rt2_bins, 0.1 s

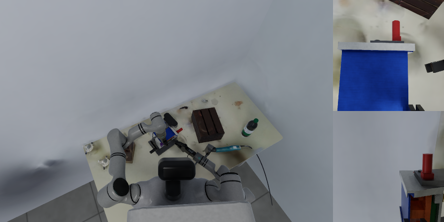R 342 -62 148, 63 78 3, 2 2 -100, 23. L 339 26 176, 7 -11 -99, -81 -58 0, 7. Camera -146 48 1287, 54 -4 -84, -4 -100 2

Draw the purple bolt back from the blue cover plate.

0 130 136 129 128 128 128 171 130 128 135 128 128 128 214
